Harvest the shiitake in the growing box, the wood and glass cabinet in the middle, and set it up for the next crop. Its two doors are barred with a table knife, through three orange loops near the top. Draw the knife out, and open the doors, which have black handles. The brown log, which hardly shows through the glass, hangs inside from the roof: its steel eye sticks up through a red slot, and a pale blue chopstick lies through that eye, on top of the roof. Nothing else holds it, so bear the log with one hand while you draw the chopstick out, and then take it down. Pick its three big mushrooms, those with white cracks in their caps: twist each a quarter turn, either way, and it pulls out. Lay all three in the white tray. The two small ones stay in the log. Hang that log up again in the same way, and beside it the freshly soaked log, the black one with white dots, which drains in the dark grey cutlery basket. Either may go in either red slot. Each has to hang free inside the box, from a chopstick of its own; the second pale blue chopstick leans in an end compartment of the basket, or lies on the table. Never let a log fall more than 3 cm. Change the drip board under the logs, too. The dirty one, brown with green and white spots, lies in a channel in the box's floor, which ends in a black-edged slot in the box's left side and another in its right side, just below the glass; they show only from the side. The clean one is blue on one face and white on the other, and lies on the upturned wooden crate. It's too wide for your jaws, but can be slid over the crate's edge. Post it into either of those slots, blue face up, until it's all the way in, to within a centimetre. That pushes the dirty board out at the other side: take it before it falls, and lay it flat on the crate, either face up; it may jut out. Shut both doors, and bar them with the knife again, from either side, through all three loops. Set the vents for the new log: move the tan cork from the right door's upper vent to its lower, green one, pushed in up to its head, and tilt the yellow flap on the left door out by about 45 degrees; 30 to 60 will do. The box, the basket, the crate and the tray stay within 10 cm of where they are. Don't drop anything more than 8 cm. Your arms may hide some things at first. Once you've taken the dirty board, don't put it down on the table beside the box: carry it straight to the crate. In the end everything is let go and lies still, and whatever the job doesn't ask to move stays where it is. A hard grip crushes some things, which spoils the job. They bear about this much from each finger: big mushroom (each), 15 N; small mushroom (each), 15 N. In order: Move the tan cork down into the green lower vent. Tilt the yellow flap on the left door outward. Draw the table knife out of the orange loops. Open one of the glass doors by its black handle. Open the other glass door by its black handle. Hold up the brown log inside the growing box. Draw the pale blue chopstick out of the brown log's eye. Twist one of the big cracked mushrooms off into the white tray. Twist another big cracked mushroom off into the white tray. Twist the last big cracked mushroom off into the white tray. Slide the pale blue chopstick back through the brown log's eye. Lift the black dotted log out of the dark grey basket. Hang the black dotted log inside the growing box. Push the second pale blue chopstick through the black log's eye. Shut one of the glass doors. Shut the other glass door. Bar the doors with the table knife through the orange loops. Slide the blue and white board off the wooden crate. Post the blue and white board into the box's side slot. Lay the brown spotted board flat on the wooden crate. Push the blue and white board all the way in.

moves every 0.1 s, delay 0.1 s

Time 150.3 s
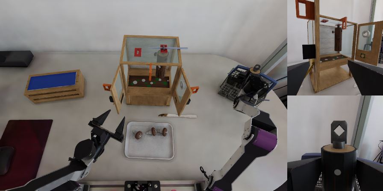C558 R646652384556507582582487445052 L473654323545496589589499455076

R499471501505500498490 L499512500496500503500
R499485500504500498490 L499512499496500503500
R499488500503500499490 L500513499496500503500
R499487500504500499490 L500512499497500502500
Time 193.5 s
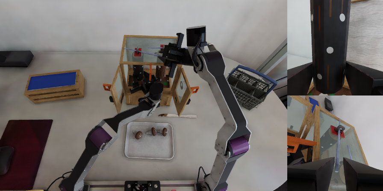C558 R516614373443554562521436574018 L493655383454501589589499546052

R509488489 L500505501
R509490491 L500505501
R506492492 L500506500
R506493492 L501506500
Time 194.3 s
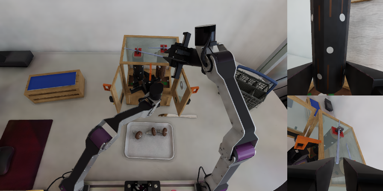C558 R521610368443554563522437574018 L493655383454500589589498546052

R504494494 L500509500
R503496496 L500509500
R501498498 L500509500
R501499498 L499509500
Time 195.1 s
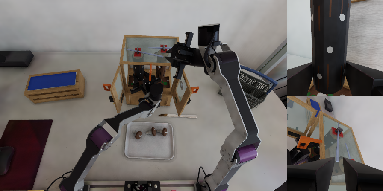C558 R522608367443553563522436574018 L493656383455500589589497545052

L499507500
L499505500
L499503501
hold
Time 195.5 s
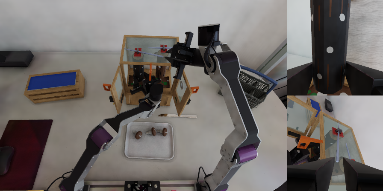C558 R522608367443554563522437574018 L493657383454500589589498546052

hold
hold
R505502489495502506481 L500501501500500500523
R509504480489503511481 L500501501500500501523
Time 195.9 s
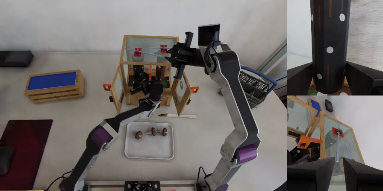C558 R522608366442553562523438575011 L493657383454500589589498546054

R512504474487505513495 L500501501499501501518
R512504474487505513500 L501505500498501502500
R512505474487504513500 L506506491498501503500
R512505475487505514500 L512507482497501503500
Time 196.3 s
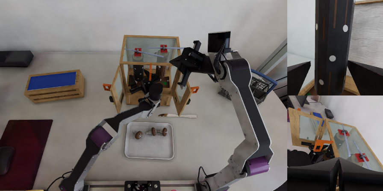C558 R526609357436553555536457583000 L492655383453499588588494547073

R512505475487505514500 L516507476497502503500
R512505474488505513500 L519505473497503503500
R512505475488505513500 L514505471497505504500
R511505475487505513500 L511504469498507504500
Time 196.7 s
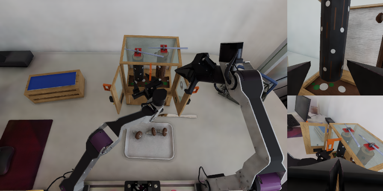C558 R531611347429550550548482586000 L496656375453499588588494547073

R511505478488504512500 L502502466498510503500
R509505480490504510500 L496501463498513503500
R508505483491504508500 L492499467498513504500
R507504483491503509500 L491498466498514504500
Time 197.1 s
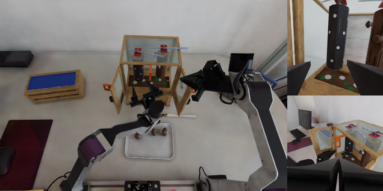C558 R535613339424546546554504584000 L496655363464499593593494536073

R508504482490503510500 L490499464498515504500
R508504484492503509500 L491499467498513504500
R508504483491504509500 L490499467498513504500
R508504482490504510500 L490499465498514503500
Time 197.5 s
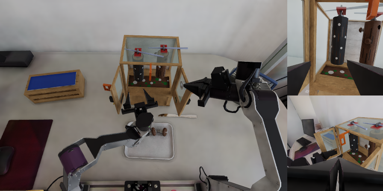C558 R538614333420541544555522581000 L492652351480499598598495519073

R507504483492503508500 L490500467498513503500
R508505484491503508500 L490499467499514504500
R508506484489504510500 L489499465499515504500
R507506487491504509500 L490500469499513503500
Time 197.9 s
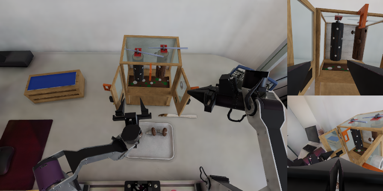C558 R541615326417536542554538575000 L488651339498499600600495502073

R508507488490504510500 L488498470499514503500
R509508488488504512500 L486498467499517503500
R510511492486505513500 L482497470499519503500
R510513495486505514500 L481496476499519503500
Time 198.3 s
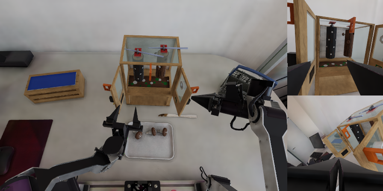C558 R544617322414529541550557565000 L484648327519498598598496481073

R510515501486505514500 L478496486500517503500
R510517505486505513500 L478495492500517502500
R509518508487504513500 L477496501500516503500
R509519511487504513500 L477496507500515502500
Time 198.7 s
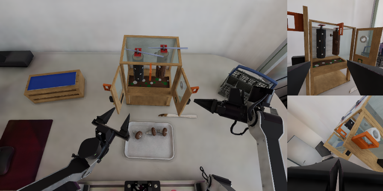C558 R548622322412520542541577548000 L478645322546498589589497454073

R509521513486504513500 L476498515500514502500
R509521514486504514500 L477500519499514503500
R509521514487504514500 L477500523498514503500
R509522513488504513500 L478500525498515503500
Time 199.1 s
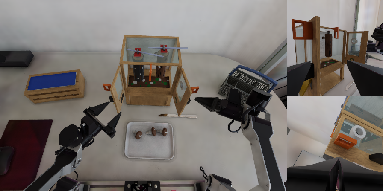C558 R551627328411511545526592529000 L471641325567497574574499433073

R508521511488504511500 L479502525497513502500
R506519509490503509500 L482504522497511502500
R505515508492503508500 L487505517497510501500
R503511505496502505500 L492506511497505501500
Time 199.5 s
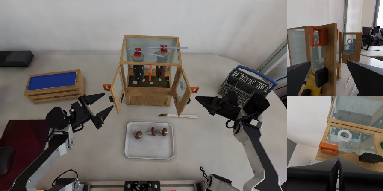C558 R554633332412504548512598513000 L464639332580498560560501420073

R503510504496501504500 L494506509497504501500
R503508505495502504500 L496505506497507501500
R503508505495502504500 L495505507498506501500
R503507505496502504500 L495506507497505500500
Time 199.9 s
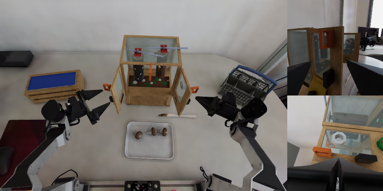C558 R555636333413502549507599508000 L461638335584499554554502416073

R503507505496502504500 L496506506497506500500
R503508505496502504500 L496505506498506500500
R503507505496502504500 L496505506498505500500
R502505503497502503500 L498505503498503500500
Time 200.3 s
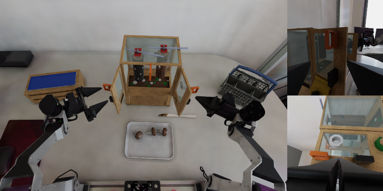C558 R556638335413500550502600503000 L460637338587499549549502413073

R501503502 L500506501497502500500
R501502501 L501506499497502500500
R501502501 L501506499
L501506499
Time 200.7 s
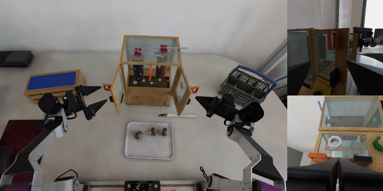C558 R556638335414499550500600502000 L459637338588499548548502412073

L501507499
L501507499
L502507498
L501506498
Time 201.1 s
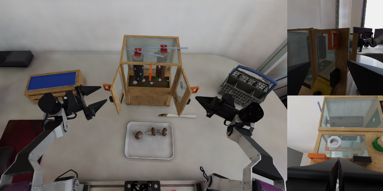C558 R556639335414499551500600501000 L459637338588499548548502412073

L501506498
L501506499
L502507498
L502506498
L502506498
L502506499
L501507499
L501507498
L501506498
L502506499
L502506499
L502506498
L502506498
L502507498
L502507498
L502506499
R490500500500502499500 L512507498498499501460
R480500500500504499500 L522509497497497501460
R474498496500503500500 L528508492497499500460
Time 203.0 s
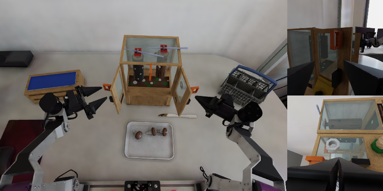C558 R555639337416500554500600500000 L460637340586499551551501414050

R475497495501503500500 L528506491498499500460
R476499494501503499500 L525506491498498500473
R477500493501503499500 L523505490498498500492
R474499494501505500500 L526506491498496501500
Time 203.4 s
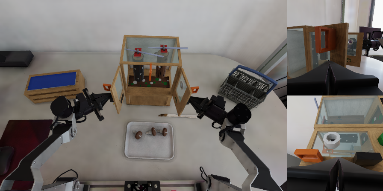C558 R546639336420500560500600500000 L469638339582499557557501418000

R469499495501507499500 L531506492498495501500
R464499498501508499500 L539507494498495501500
R461498502501508500500 L541507498498493501500
R461499507501508499500 L542508503497493501500
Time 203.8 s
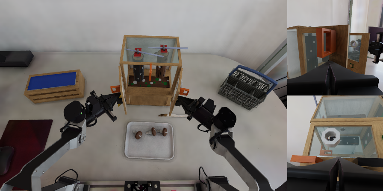C558 R536639337430500571499600500000 L478637339573498568568500427000

R462499512501508499500 L541510507497494502500
R466499518500508499500 L538510512498494502500
R469500521500508499500 L535510516498494502500
R475499525501508499500 L531511520497494502500
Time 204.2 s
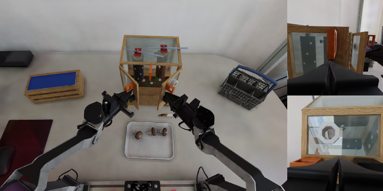C558 R524639343442500581500600500000 L490637344562498578578499438000

R479500524501507499500 L526511520497494503500
R486500517500504500500 L519511513498497503500
R490499514500503500500 L515511511498498503500
R493498515501505499500 L512512512498497503500
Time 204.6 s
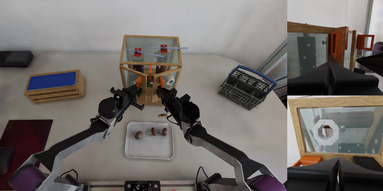C558 R517640351450500587500600500000 L497636352554498584584499446000

R494498515501505499500 L511511512498498503500
R495498509 L509511507497499503500
R496499507501501500500 L507511506497499503500
R497498508501502500500 L507510505498499503500
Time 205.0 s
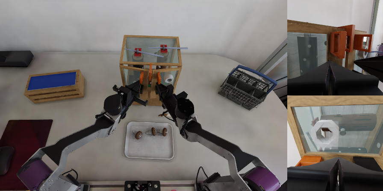C558 R516640355455500589500600500000 L499636356550498587587499450000

R497498508 L507511506498499503500
R497499507500502499500 L507511505498500503500
R498499508500502499500 L506511505498500503500
R498498508500502500500 L506511506498499503500
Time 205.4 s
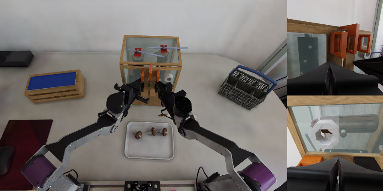C558 R516639358458500591500600500000 L499636359547498588588498452000

R498499505 L505511504497500503500
R498499502 L505511501497501503500
R499499501 L504511500498501503500
L504511499498501503500
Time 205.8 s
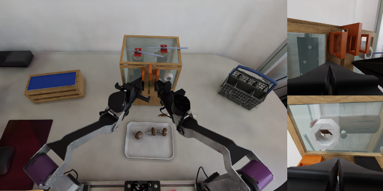C558 R515639359459500591500600500000 L500636360546498589589498454000

R499499501 L504512499498501503500
R498499501 L504512500497501503500
R498499501 L503512500497501503500
L503511500498501503500
L504511499498501503500
L504511499498501503500
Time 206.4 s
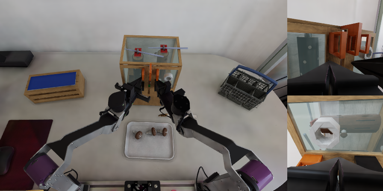C558 R515639359459500591500600500000 L500636360546498589589498454000

L504512500498501503500
L503512500497501503500
R506500487500501499540 L498512490497501503540
R512500473500501499540 L493511480498501503540
R512499472500500500540 L492510480498501503540
R516508479494501499538 L485508482497500503540
R523519484487502497525 L477510482495499504540
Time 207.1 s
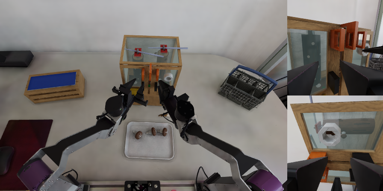C558 R519640353460502592500600498052 L496638355545499589589499455052

R524522489484503497510 L469513492493496506527
R523519493484504498500 L464514502491493506511
R515514496488502499500 L472513505492494505500
R515512497489502499500 L472512506493495505500
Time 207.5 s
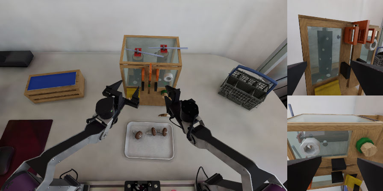C558 R528650349466524591505597476069 L485640353539507592592499461086

R517516497487503498500 L469514507491494506500
R515513498489502498500 L472513506492495505500
R515513498488502499500 L473512506492495505500
R517516497486503499500 L469513508492495506500
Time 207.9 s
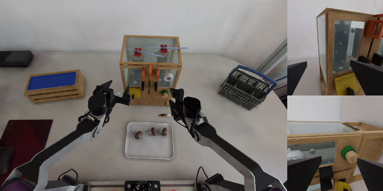C558 R534656349470541586507591460069 L473643356530517594595500470087

R515514498489503499500 L474512507493496505500
R515514498489502499500 L473512507493495504500
R517519498485503498500 L470514508492495505500
R515517498487503498500 L473513507492496505500
